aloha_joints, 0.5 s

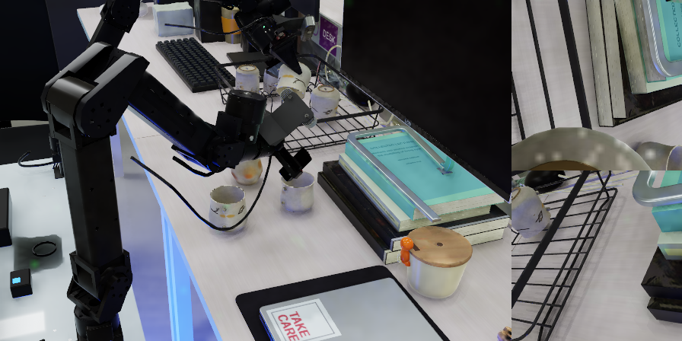R joints 29 90 43 30 -8 30, 393 -62 150, 77 57 -29, 38 -77 -52, 87. L joints -1 122 112 -50 45 -12, 504 176 168, 35 -70 -62, -18 -70 69, 72. Camera -10 -1026 674, 29 82 -50, 94 -33 0
[-0.019, 2.132, 1.948, -0.865, 0.779, -0.203, 0.82, 0.502, 1.577, 0.755, 0.528, -0.139, 0.527, 1.00]

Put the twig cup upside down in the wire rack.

[-0.060, 1.998, 1.752, -0.673, 0.546, 0.027, 0.52, 0.468, 1.521, 0.932, -0.044, -0.145, 0.231, 1.00]
